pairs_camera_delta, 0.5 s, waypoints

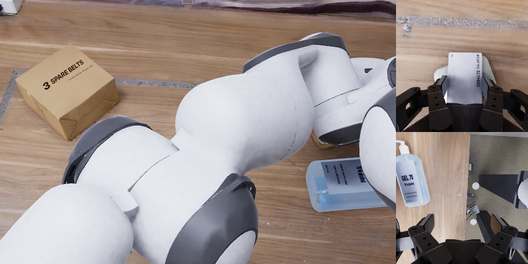R 267 98 637, 0 60 80, -7 80 -59, 85. L 297 -13 1040, -3 20 98, 100 3 3, 50. Camera 889, 0 -57 -82

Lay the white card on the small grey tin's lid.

L: position x=+0 y=+1 z=-1 rotation rx=-0.5 ry=+0.3 rz=+0.5 grip=+35
